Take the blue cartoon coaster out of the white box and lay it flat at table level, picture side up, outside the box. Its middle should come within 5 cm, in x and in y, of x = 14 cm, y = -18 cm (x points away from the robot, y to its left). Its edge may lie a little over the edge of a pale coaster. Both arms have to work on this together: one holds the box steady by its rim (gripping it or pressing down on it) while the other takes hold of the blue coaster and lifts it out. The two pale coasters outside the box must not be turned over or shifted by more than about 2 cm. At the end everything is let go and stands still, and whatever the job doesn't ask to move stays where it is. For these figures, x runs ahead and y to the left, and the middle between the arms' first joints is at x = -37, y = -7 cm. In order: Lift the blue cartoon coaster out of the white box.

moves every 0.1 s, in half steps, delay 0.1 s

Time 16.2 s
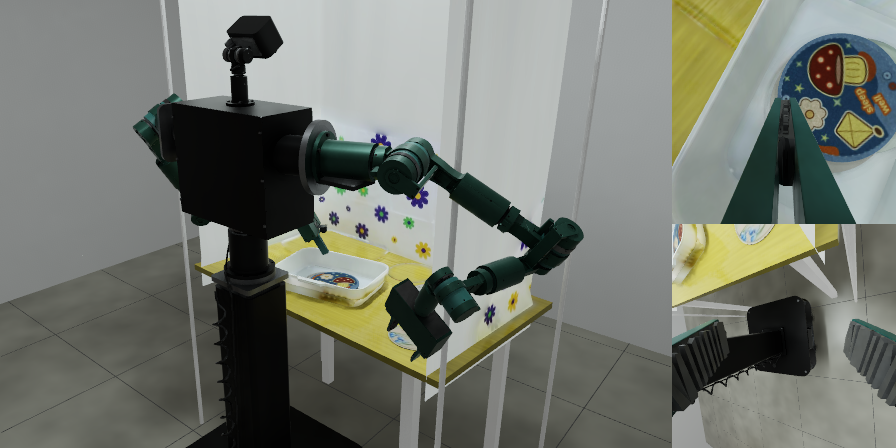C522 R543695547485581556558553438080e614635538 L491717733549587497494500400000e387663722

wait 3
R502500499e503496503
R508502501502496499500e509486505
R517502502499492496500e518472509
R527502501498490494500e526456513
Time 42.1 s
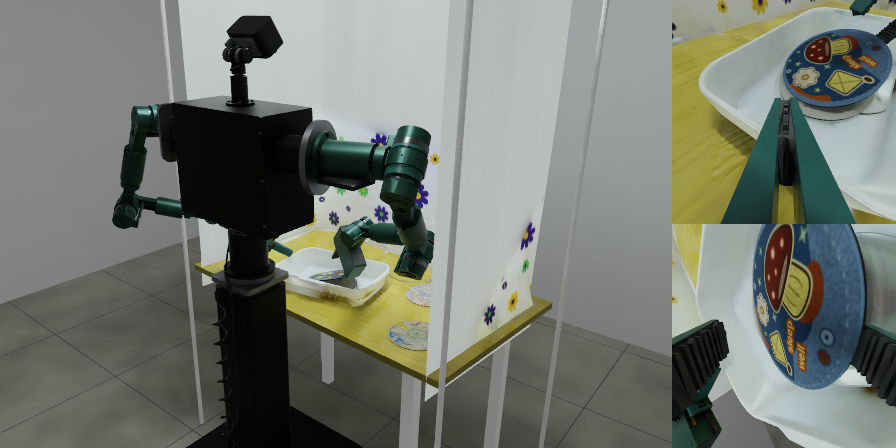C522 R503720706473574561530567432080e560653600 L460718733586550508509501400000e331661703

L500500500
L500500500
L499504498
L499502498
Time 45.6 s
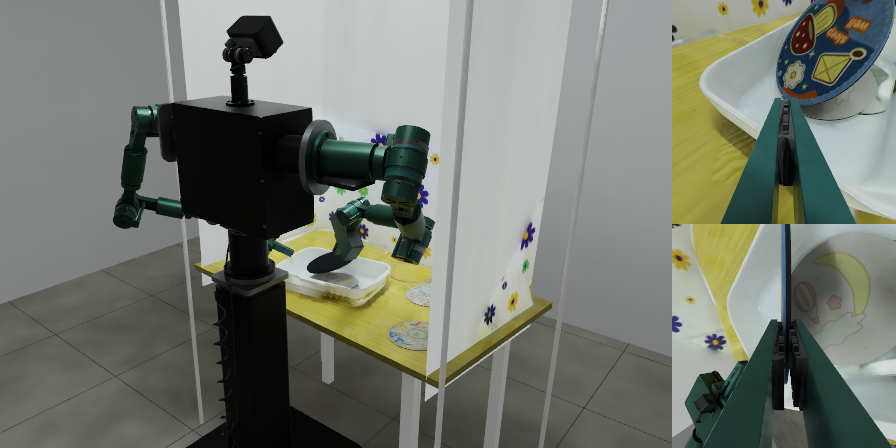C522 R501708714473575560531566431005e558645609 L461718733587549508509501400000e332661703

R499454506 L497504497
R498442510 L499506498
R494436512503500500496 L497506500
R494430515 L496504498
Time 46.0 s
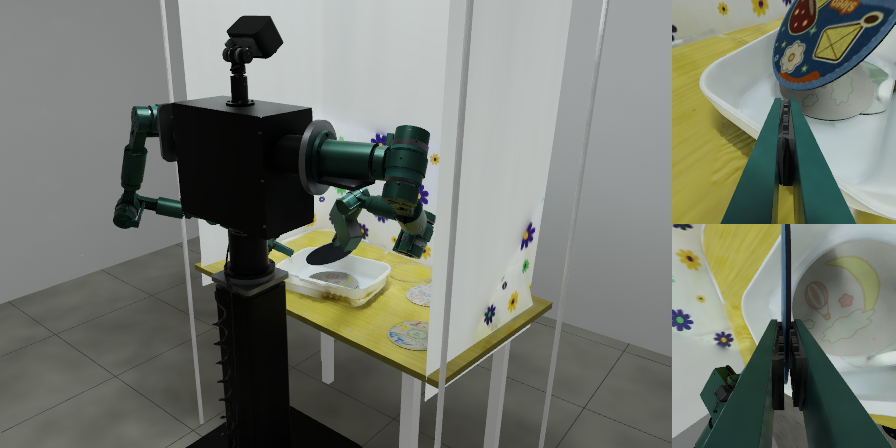C522 R500697715473575561531566432005e560641612 L461718733587549508509501400000e332661703

R495428517 L497504497
R498458510e496492508 L497506500
R498488501e495508497 L497506500
L497504497
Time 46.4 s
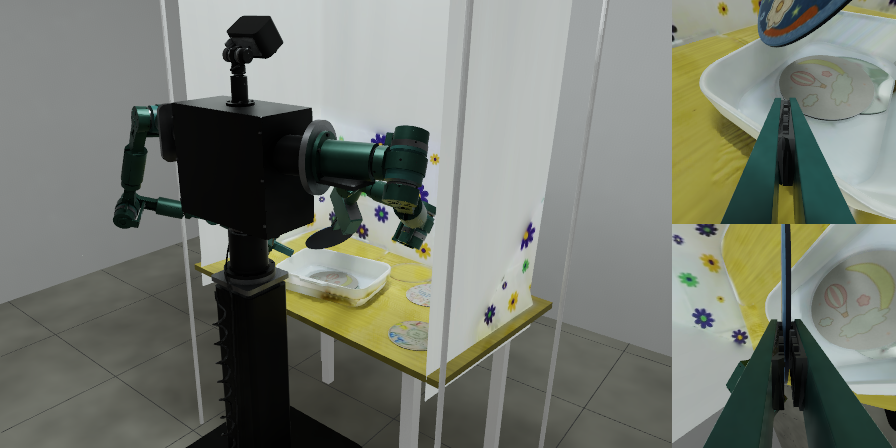C522 R500687718473574561530567432005e560638614 L461718733587549508509501400000e332661703

L497504500
L497506500
L497506497
L496504498
L497504500
R498502501501500502496e499506496 L497506500
R494502499503500503496e497514490 L497506497
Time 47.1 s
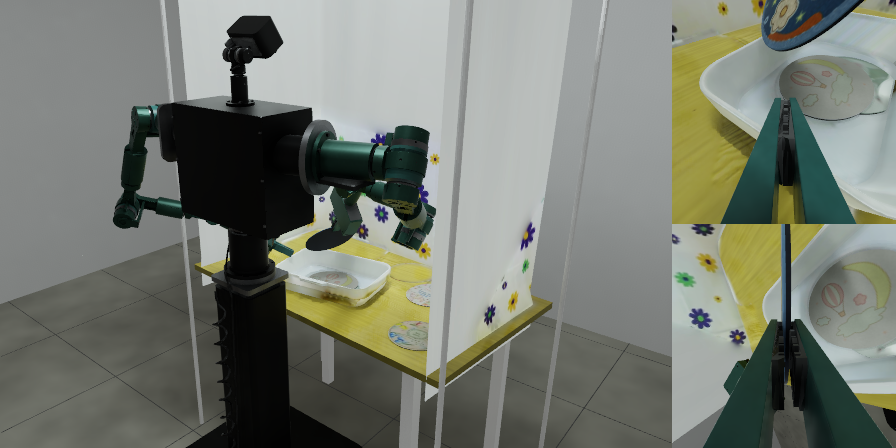C522 R500687718473574561530567432005e559639613 L461718733587549508509501400000e332661703

R486502496507502505496e492524483 L497504497
R482502494508504507496e486534476 L497506500
R481502492509506508496e479542468 L497506500
R480502491512508511496e475550459 L497504500
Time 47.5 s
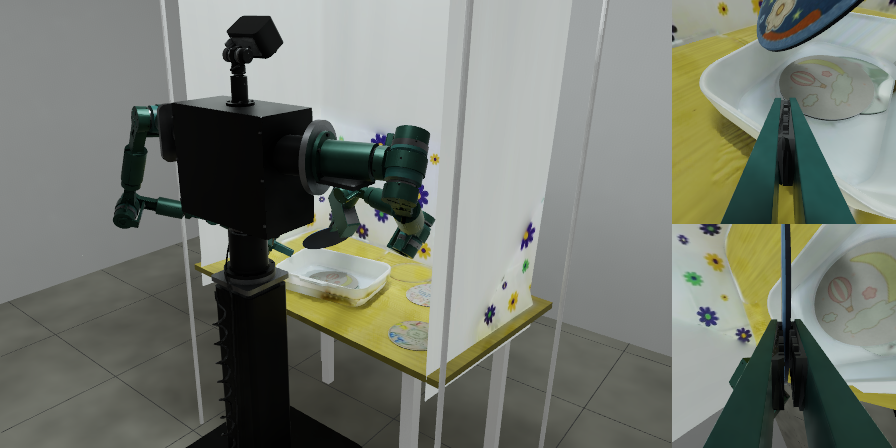C522 R497688717472570566525572435005e557646608 L461718733587549509509501400000e332661703

R483502488513510513496e470556450 L496506498
R493498488514514514496e465558444 L497506497
R502500483514518514496e460560435 L499504498
R517500479514520512496e455558428 L497504500
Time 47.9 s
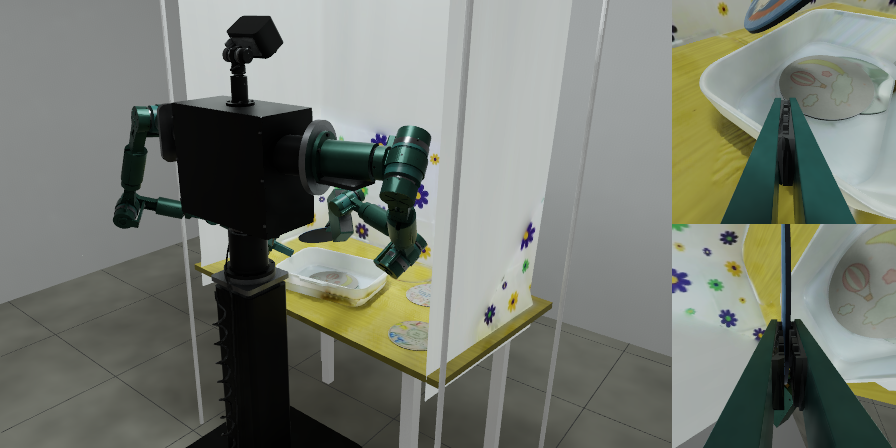C522 R495687715472560575513579441005e551656599 L461718733587549509509501400000e332661703

R531502475514524512496e452556421 L497506500
R546506471512528511496e448550416 L497506497
R560514462509530508496e446544410 L496504498
R575518453509532505496e446536407 L497504500
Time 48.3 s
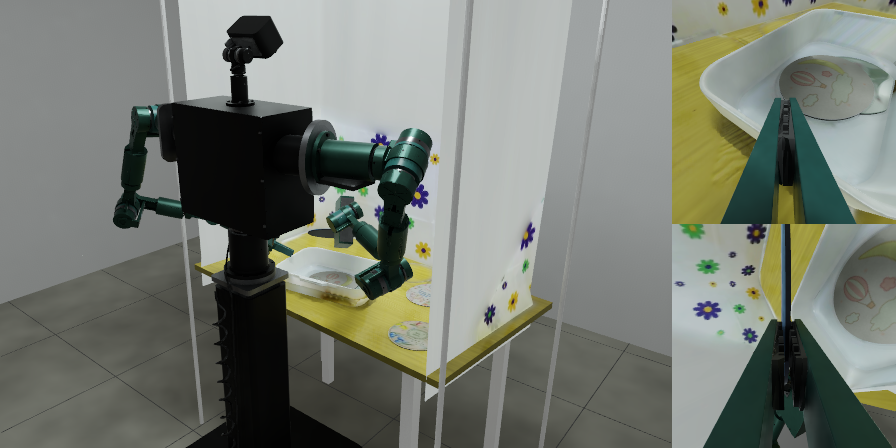C522 R505687709485549586494586450005e539668579 L461718733587549509509501400000e332661703

R586524444507534502496e445530403 L497506500
R594530435504534499496e445522406 L496506498
R594532425502532496496e446514407 L497504497
R593536418499532493496e448506413 L499504498
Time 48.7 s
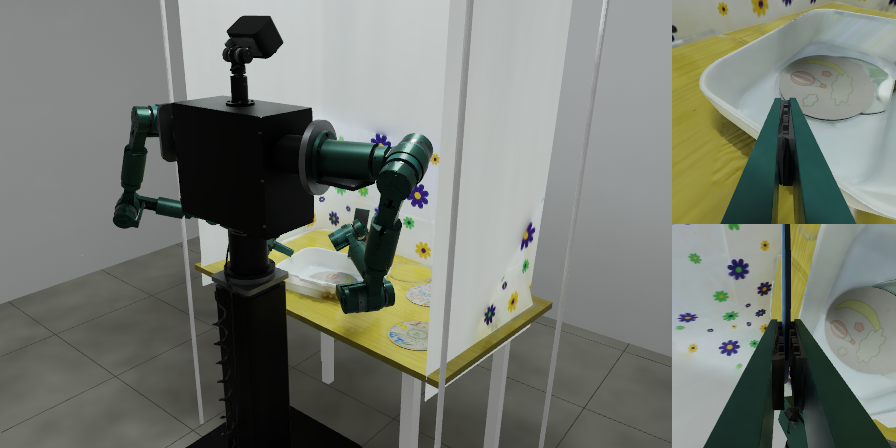C522 R524691696507545589482588457005e528673560 L461718733587549508509501400000e332661703

R590538414497530493496e450500419 L497506500
R582536414494526489496e455496428 L496506498
R573532418494524489496e461492436 L499504498
R559526427495520491496e466490445 L499504498
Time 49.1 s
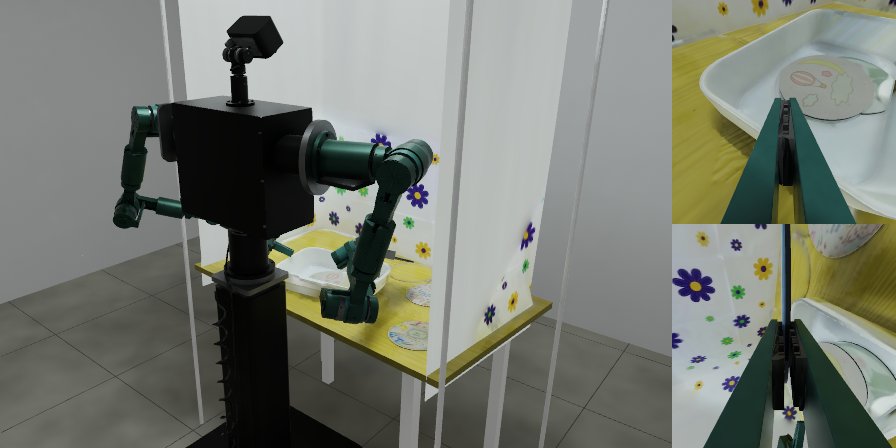C522 R542698678528546584479589459005e519672545 L461718733587549508509501400000e332661703

R547522437494514492496e472490456 L496506498
R534516452495510494496e481492469 L496506498
R519510472496506495496e489496480 L497504500
R507504489e497498493 L497504500
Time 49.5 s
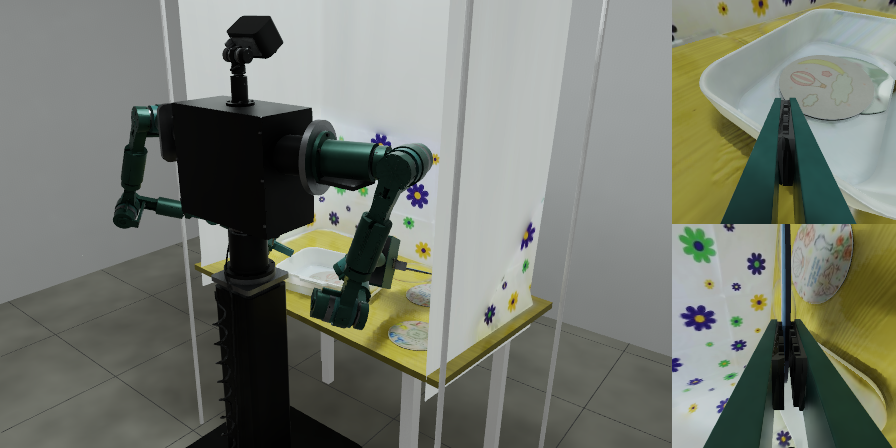C522 R550701669537547580480588458005e514671538 L461718733587549508509501400000e332661703

R502502496 L496506498
L497506497
L499504498
L497506500
L496506498
L496504498
L499504498
L497506500
R500512500 L493494498500500500514
R502524499 L492484496500500500506
R504528499498500501496e543512496 L492480499
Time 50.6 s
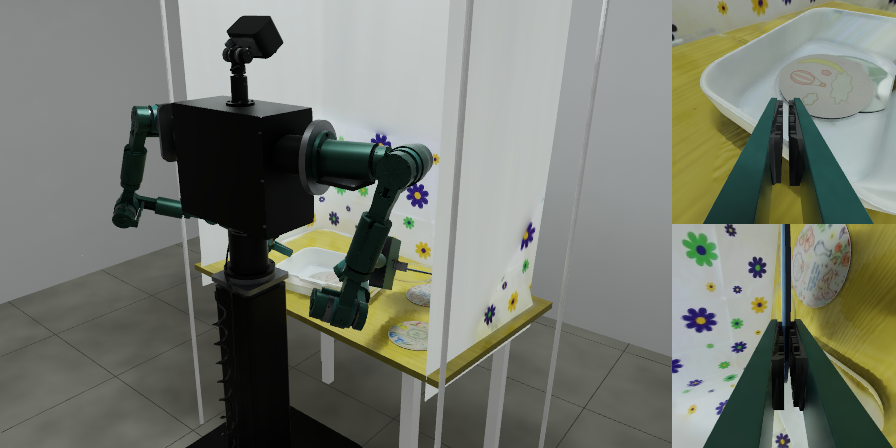C522 R550702668538546580480589458005e515671537 L460718733586550508509501400006e331661703

R503518497e556514496 L494486499
R504516499 L493486498500500500507
R506524498 L490482498500500500507
R505528496498500501496e536506500 L490482498
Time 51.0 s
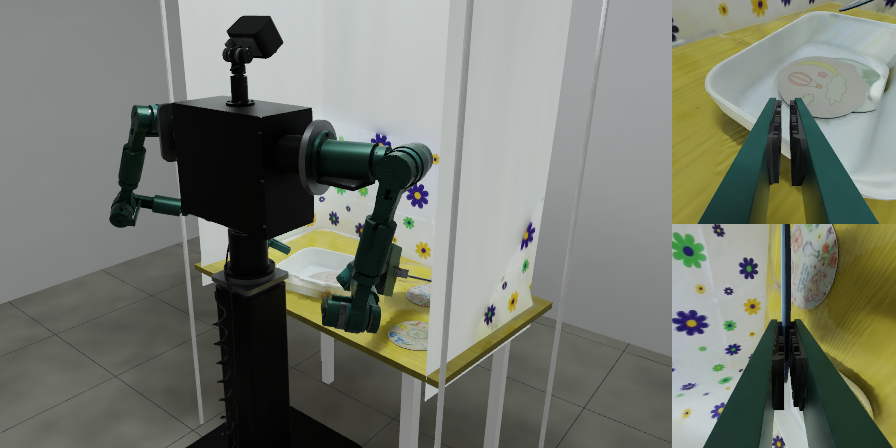C522 R551707668537547580479588457005e522673537 L458714732586550508509500400010e329660702

R503518497e541508500 L494490499
R504518499 L493490498500500500517
R504524499498500501496 L489486496500500500517
R504522499 L489488496500500500509
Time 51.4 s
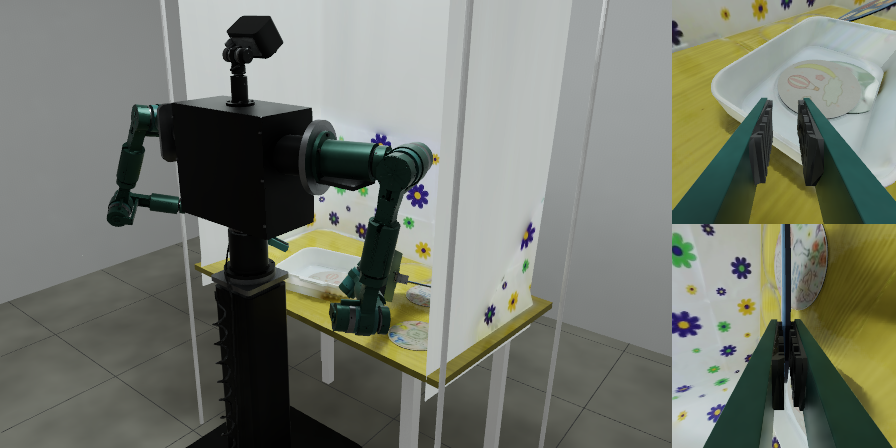C522 R551712667537549579478587456005e527674537 L456711731586550508509500400027e327658701

R502518499e530504502 L492492496
R502510499e532504502 L492490496500500500518
L489488496500500500518
L489488496498500501509
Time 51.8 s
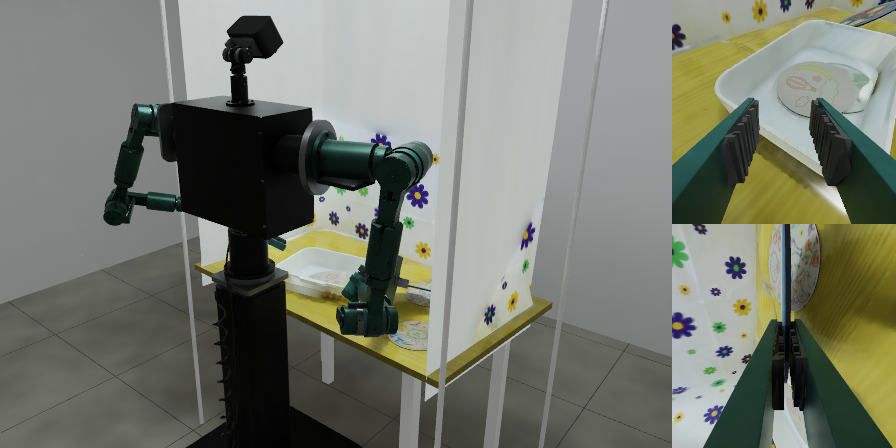C522 R552714667537549579478587456005e531674537 L454709731586550508509500400045e324657700

L490490498
L492492499500500500518
Re520502502 L492492496500500500518
Re524502504 L493492498500500500509
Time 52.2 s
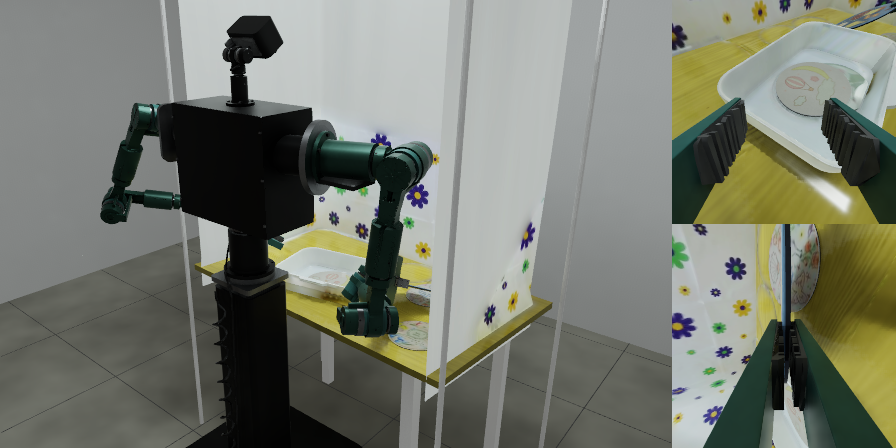C522 R551714667536549579478587456005e531674537 L452707730586550508509500400062e322656700

L493494498
L495494497
L496494498
L496496498
